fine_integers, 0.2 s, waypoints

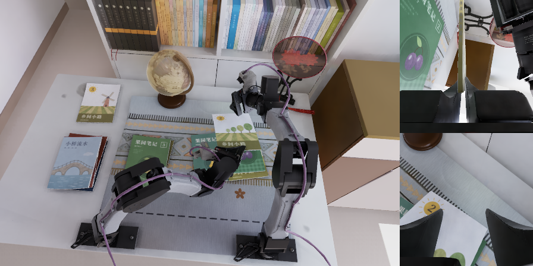R 536 -166 145, 64 56 -53, 66 -75 -1, 70. L 335 -182 122, 91 -34 -24, 25 -2 97, 4. Camera -100 -35 966, 50 2 -87, 7 -100 2
53623,-16601,14451,-23208,-8658,-12864,6993,33487,-18174,12193,15144,11302,8010,439

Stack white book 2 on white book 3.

53534,-16308,14788,-23107,-8697,-12832,7010,33725,-18332,12992,14910,11372,8009,0
